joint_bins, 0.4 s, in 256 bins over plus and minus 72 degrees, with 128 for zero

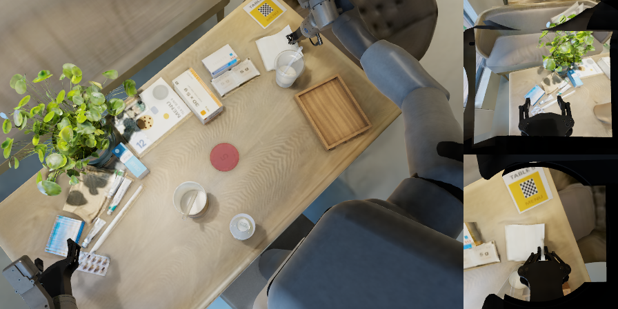R joints 20 46 -12 -56 69 61 -20, 438 -559 43, 26 -13 -96, -45 -89 0, 9. L joints 9 26 -19 -116 -10 57 -34, 463 325 232, 77 -23 -60, -27 -96 1, 72. Camera 178 48 1066, 16 -18 -97, -75 -66 0

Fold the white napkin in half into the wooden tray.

108 148 142 103 149 139 123 0 128 128 128 128 128 128 128 255
